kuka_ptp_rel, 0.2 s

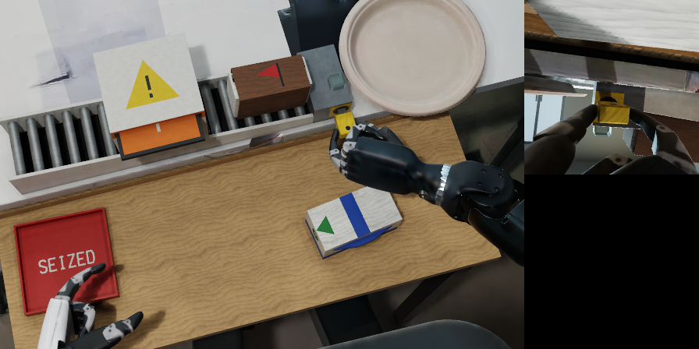R joints -39 -37 48 21 -121 0 -33, 532 -120 27, 90 18 -41, -24 96 -10, 25, tips -13 85 178, -16 131 188, -23 86 125, -40 84 125, -57 84 117. L joints 0 50 -25 -27 -44 21 25, 342 222 69, 47 -88 -3, 84 46 -29, 81, tips 21 76 170, 20 173 173, 26 105 118, 46 107 114, 62 108 107. Camera 123 74 1121, 31 -5 -95, -17 -99 0

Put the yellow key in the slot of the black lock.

R: PTP_REL {A1 -0.52, A2 0.45, A3 0.00, A4 1.30, A5 0.01, A6 0.14, A7 -0.65}
R: GRIP(0.0)
L: GRIP(85.9)
